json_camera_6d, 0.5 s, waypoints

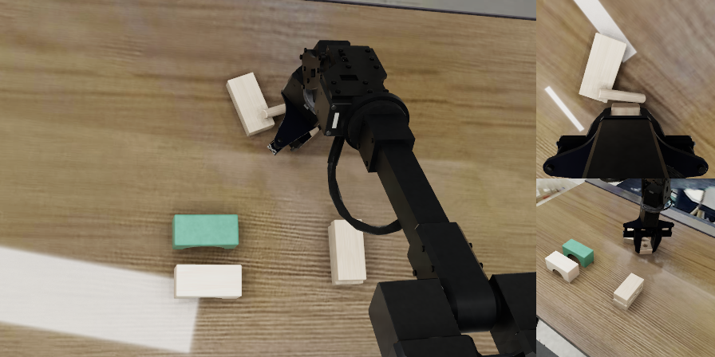R 34 -50 763, -20 23 95, 72 -62 30, 28. Camera 725, 19 -23 -95
{"arm": {"position": [0.034, -0.050, 0.763], "rotation": [-0.663, -0.747, 0.039, 0.721, -0.624, 0.302], "gripper": 0.028}}

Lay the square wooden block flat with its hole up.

{"arm": {"position": [0.040, -0.057, 0.733], "rotation": [-0.661, -0.749, 0.031, 0.723, -0.626, 0.294], "gripper": 0.015}}
